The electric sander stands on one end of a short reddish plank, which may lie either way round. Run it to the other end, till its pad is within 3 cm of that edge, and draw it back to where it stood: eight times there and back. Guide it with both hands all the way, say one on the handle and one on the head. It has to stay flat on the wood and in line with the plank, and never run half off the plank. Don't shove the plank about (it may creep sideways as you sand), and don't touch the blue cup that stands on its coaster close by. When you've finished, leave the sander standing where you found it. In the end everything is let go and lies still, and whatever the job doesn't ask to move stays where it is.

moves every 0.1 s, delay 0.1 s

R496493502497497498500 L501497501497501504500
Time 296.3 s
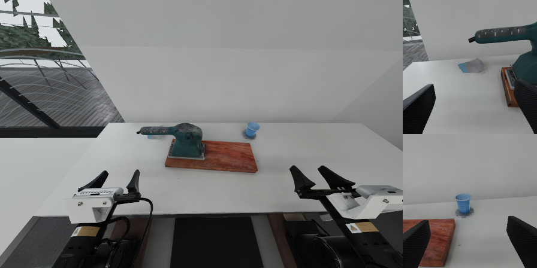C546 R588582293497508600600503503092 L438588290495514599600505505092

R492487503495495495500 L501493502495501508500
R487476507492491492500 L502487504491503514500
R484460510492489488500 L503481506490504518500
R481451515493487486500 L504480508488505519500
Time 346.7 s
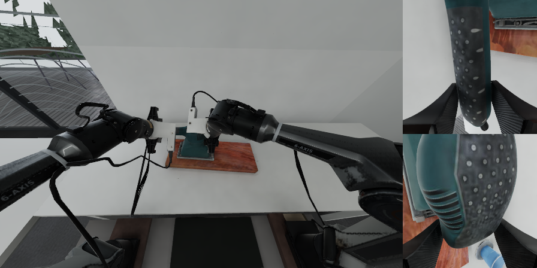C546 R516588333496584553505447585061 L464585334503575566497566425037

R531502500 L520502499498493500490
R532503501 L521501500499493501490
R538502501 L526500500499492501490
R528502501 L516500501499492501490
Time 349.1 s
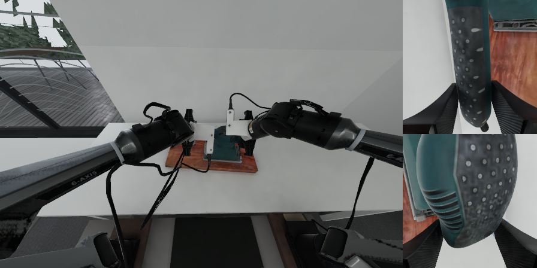C546 R540587331497585553505447585061 L488584332507575566497566425037

R455503507 L440501507500490504490
R453503506 L439502506499490503490
R448501507 L434501507499491503490
R457501506 L444500505499491504490
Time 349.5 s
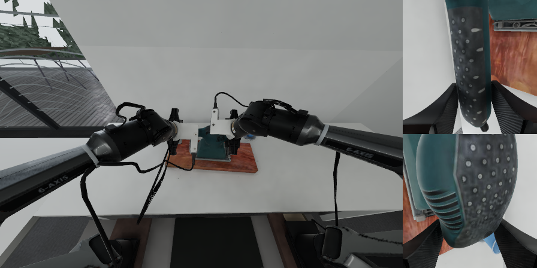C546 R528588332497585553505447585061 L475585333506575566497566425037

R458502505 L445500504499492503490
R459501505 L445502504499492502490
R458501504 L444502504499492502490
R461501504 L449501503499493502490
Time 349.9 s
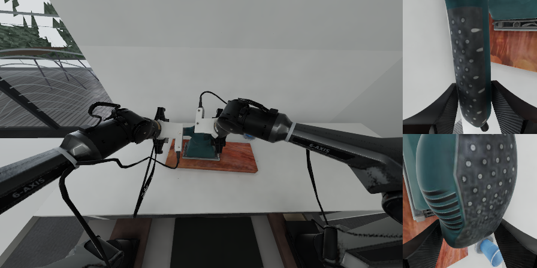C546 R515588334496585553504447585061 L463585334504575566498566425037

R474502502 L461501502498493502490
R479502501 L469501501498493501490
R481501501 L473501500498494501490
R480501501 L473502500498494500490
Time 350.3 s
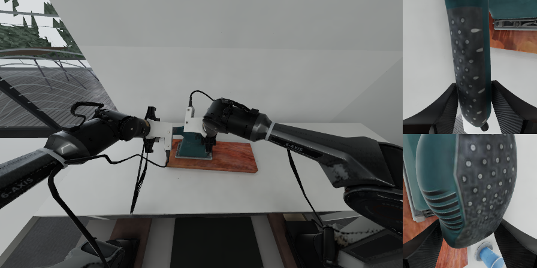C546 R509588334497585553505447585061 L457585335503575566498566425037

R480501501 L475502499498494500490
R482501501 L478501499498494500490
R483501500 L480501498498494500490
R483501500 L481501498498494500490
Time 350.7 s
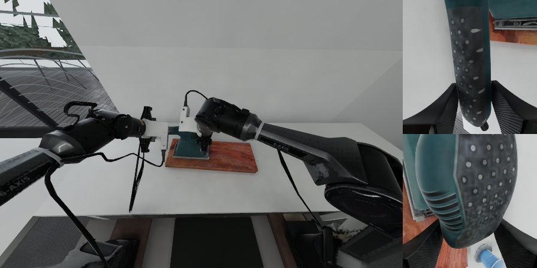C546 R505588335498585553505447585061 L453585336503575566498566425037

R482501500 L481501498498494500490
R482501500 L482501498498495500490
R485501500 L484501497498495499490
R487501499 L487501497498495499490
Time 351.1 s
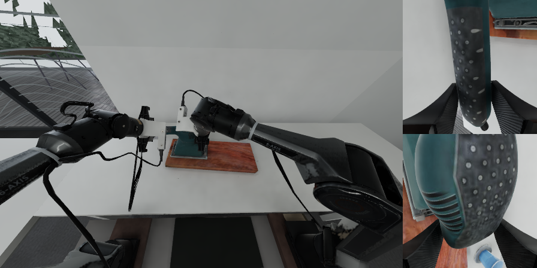C546 R503588335499585553505447585061 L451585336502575566498566425037

R488501499 L488502497498495499490
R489501499 L489501497498495499490
R489501499 L489501497498495499490
R490501499 L490501497498495499490
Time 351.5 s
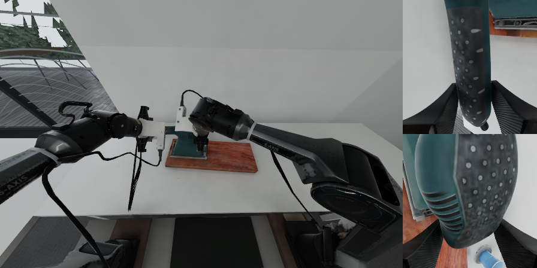C546 R503588335499585553505447585061 L450585336502575566497566425037

R492501499 L492502497498495498490
R494501500 L494503497498495498490
R495501500 L495503498498496498490
R496501500 L496503498498496498490
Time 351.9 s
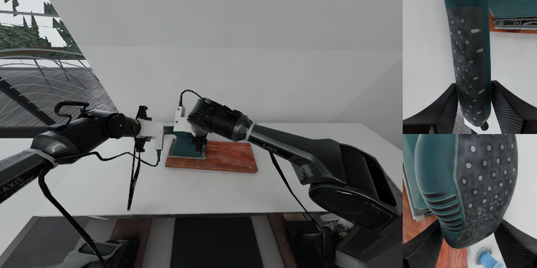C546 R501588335498584554505446584061 L449584335501575566497566425037

R497501500 L498504499498497498490
R497501500 L498503499498497498490
R497501500 L498503500499498498490
R498501500 L499502500
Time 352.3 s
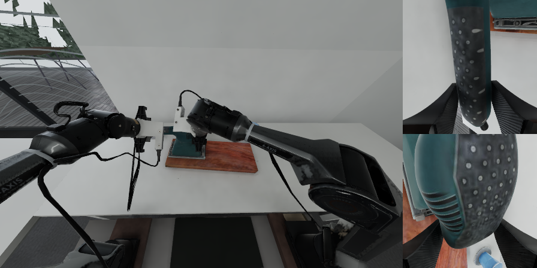C546 R501588335498584554504446584061 L449584335500575566499566425037

L499502500
hold
hold
hold
hold
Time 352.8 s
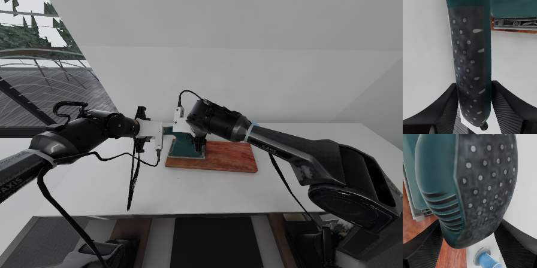C546 R501588335498584554504446584061 L449585335500576565500565424037

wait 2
R515501499 L511501500
R530501498 L521501499
R530501499 L521501499
R542502498498502497490 L532504497
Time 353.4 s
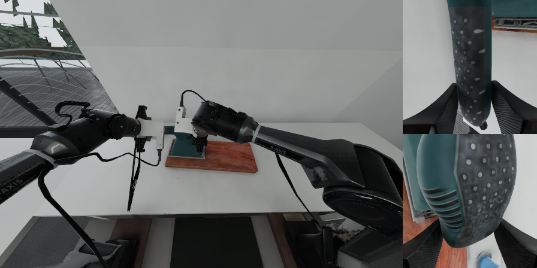C546 R502588334491582556506444583061 L450583335498574567498567426037

R554503498497502494490 L543506495497499497490
R563504497497503493490 L553506494497499497490
R554502498497503493490 L543505495497499498490
R552502497497503494490 L541503494
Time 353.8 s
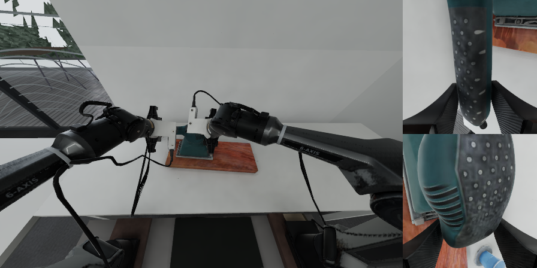C546 R514588333491582556506444583061 L462585335498575566500566425037

R554501497497502495490 L542500494
R558501497497502495490 L547499494
R550501497497502494490 L538499495
R549501497497502495490 L537499495
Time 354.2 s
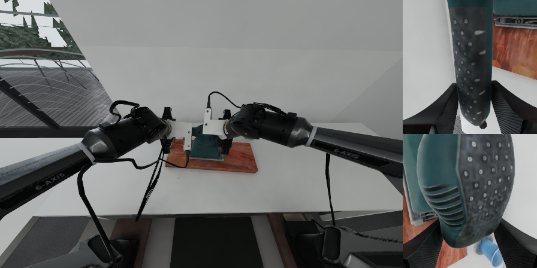C546 R527588333492583556506444583061 L475585334498576565500565424037

R552501496497502495490 L539498495
R557501496497502496490 L544497495
R547501496497502496490 L534498495
R546501496497502496490 L534498495
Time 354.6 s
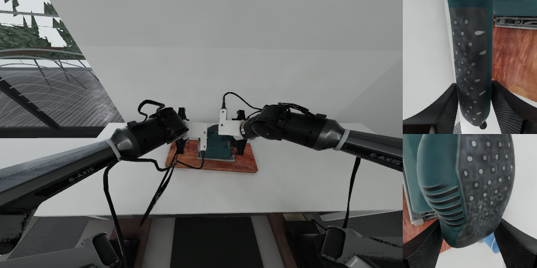C546 R539588332492583556507445583060 L487585334501576565499565424037

R500500500500500500490 L500500500500500500490
R500500500500500500490 L500500500500500500490
R497500500 L496499500
R497500502 L495499499
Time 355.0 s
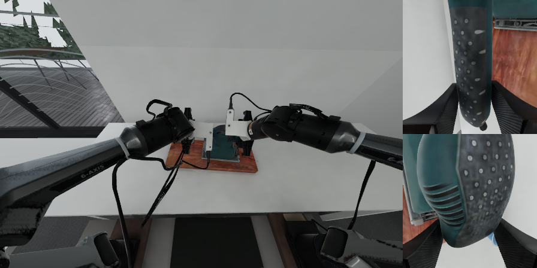C546 R542588331493582556508444583060 L490585334504576565498565424037

R497500502 L495499498
R497500502 L495499498
R501499502499499500490 L495498496501498503490
R506498502498499499490 L495497493501497503490
R515498501 L504497492501496504490
R524498499497500497490 L513497493501495505490
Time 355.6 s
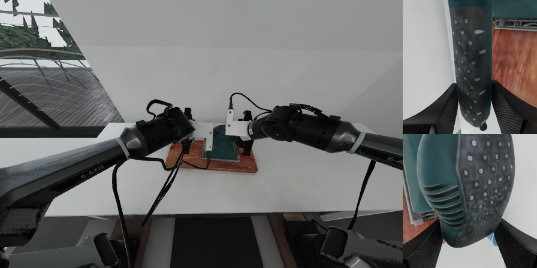C546 R543588332492582556506444583060 L490585333502576565500565424037

R534499497497501497490 L523496494501497504490
R539498496497502497490 L529497495502499503490
R533499496497502498490 L523497496502500503490
R528498496497502499490 L519496497502500504490
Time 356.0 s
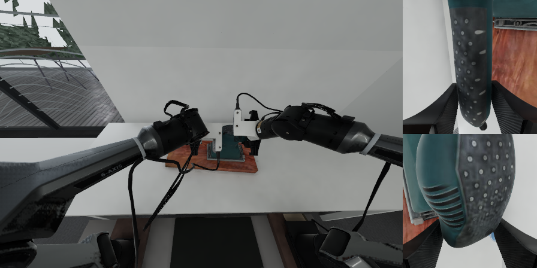C546 R551588332492583556504444583060 L499585332500577564502564423037

R525498496497502500490 L515496498502500504490
R523498495497502500490 L513496498502500504490
R519498495498502500490 L510496498502500504490
R516499495498502500490 L506496498502500504490
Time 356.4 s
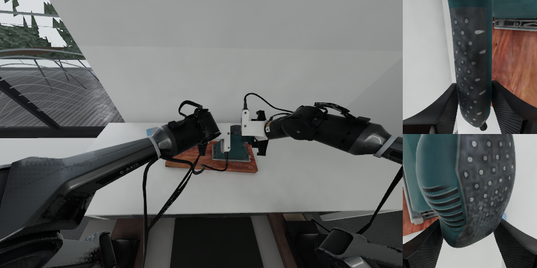C546 R557588332493583556504445583060 L504585332500577564502564423037

R513499496497502500490 L505496498503500504490
R512499497 L505496498503500504490
R511500497 L505497498502499504490
R511500496497502500490 L506497498502500504490
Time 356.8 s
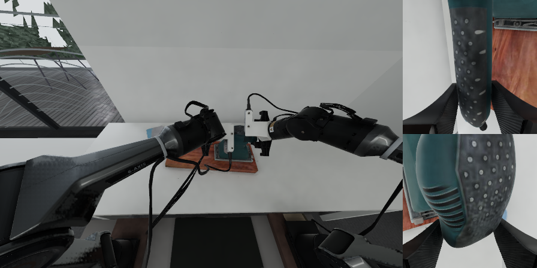C546 R559588331493583556504444583060 L507585332499577564502564423037

R509500496497502501490 L504497498503500504490
R507500496497501501490 L501497498503500504490
R505500496 L500496498503500504490
R505500496497502501490 L500496499503501504490
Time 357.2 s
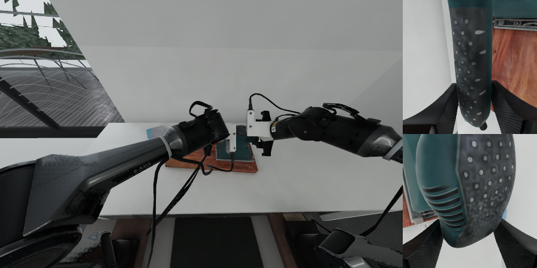C546 R560588331493583556504444583060 L508585332499577564502564423037

R505500496497502501490 L499496499503501504490
R505500496497502501490 L499496499503501504490
R504500496497502501490 L499497499502501504490
R503500496497502501490 L499497500502501504490
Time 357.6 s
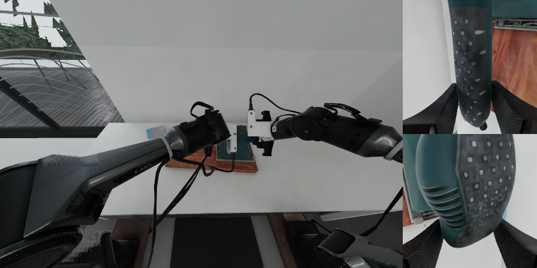C546 R560588331493583556503444583060 L508585331498577564503564423037

R503500497498503501490 L498497501502502504490
R502501497498503501490 L497497501502502504490
R502501497498503501490 L497497502502502503490
R501500498 L497498501501502503490
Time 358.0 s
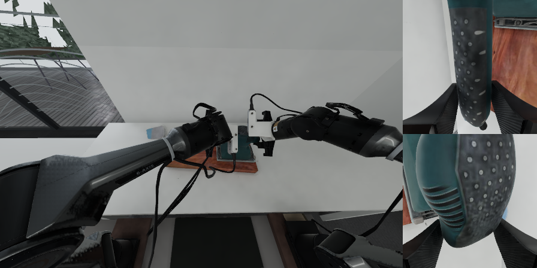C546 R561588331493583555504445584060 L509585331498576565502565424037

L497498501
L496498501
L497499501
L497499501
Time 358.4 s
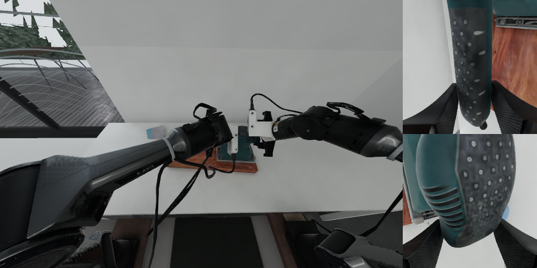C546 R561588330493584554505446584060 L509585331498576565501565424037

L497499500
R497500501 L488498502
R494500501 L479497503
R480500502 L467497503
